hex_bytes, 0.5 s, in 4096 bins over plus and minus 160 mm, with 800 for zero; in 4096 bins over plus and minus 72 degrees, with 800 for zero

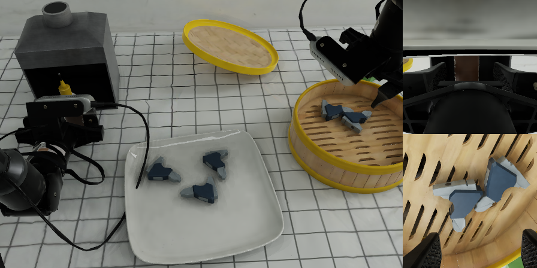R 269 422 488, 4 97 22, -57 -16 80, 56. L -249 488 507, -3 22 97, -100 0 -3, 74. Camera 527, -1 74 68, 100 1 0

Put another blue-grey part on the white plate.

7857E38288037F57EC71B800800800800800800417
